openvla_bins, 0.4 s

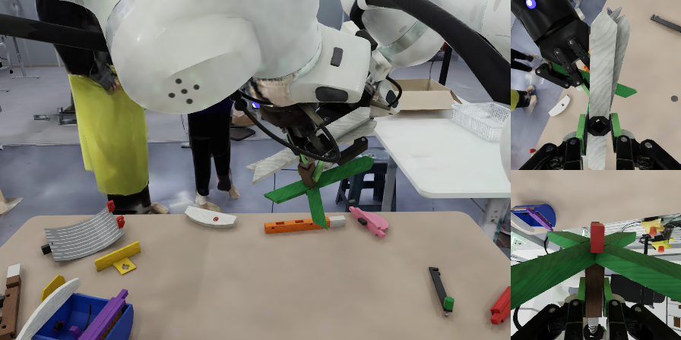R 91 0 635, -49 85 -21, 83 38 -40, 21. L 67 -34 551, 24 41 88, 50 73 -47, 29. Camera 567, -2 -90 -44

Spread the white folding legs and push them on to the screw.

128 128 128 128 128 128 0 129 129 131 128 128 128 1
